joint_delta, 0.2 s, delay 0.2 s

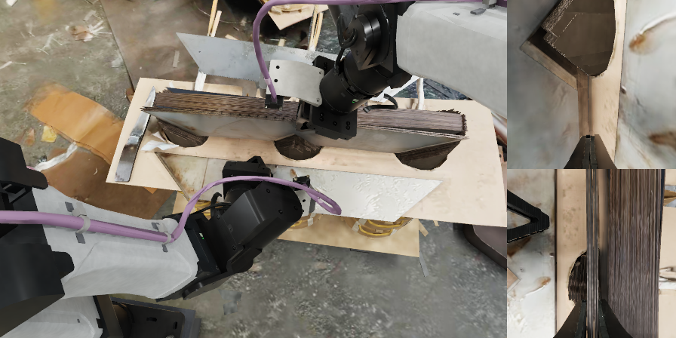R joints 26 107 75 -46 -23 -63, 321 -4 88, 2 44 -90, 100 1 3, 7. L joints -53 94 18 32 -43 56, 269 63 36, 86 -1 -51, -51 0 -86, 0. Camera 50 -5 559, 37 13 -92, 15 -99 -8

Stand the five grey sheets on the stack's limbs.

R497514481507499502493 L523535526497528517500
